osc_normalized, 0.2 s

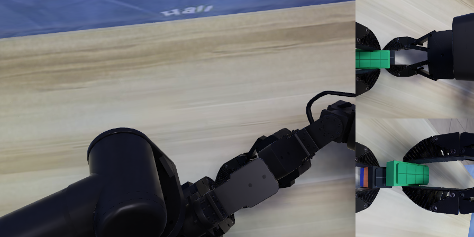R 176 -91 39, -23 71 -66, 95 30 0, 31. L 162 -61 116, 10 -32 -94, -96 -28 0, 31. Camera 154 7 972, 18 -5 -98, -25 -97 0

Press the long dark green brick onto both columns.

[-0.001, 0.001, -0.004, 0.000, 0.000, 0.000, 1.00, 0.002, -0.001, -0.039, 0.000, 0.000, 0.000, 0.99]
